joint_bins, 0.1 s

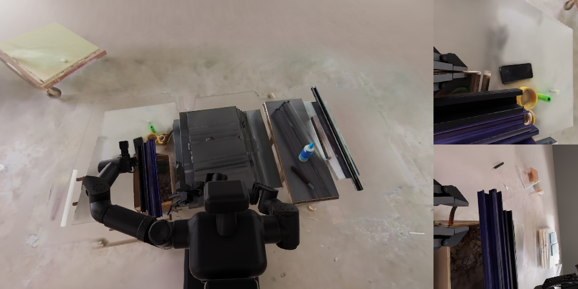R joints -34 -7 72 -103 -24 45 27, 233 267 9, -16 83 -53, 99 15 -7, 34. L joints 89 111 56 -75 111 27 13, 508 534 -35, 48 10 -87, 16 -99 -2, 5. Camera -144 43 1265, 50 -3 -86, -5 -100 0

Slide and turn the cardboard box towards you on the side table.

128 128 128 128 128 128 128 79 128 127 128 125 128 128 130 0
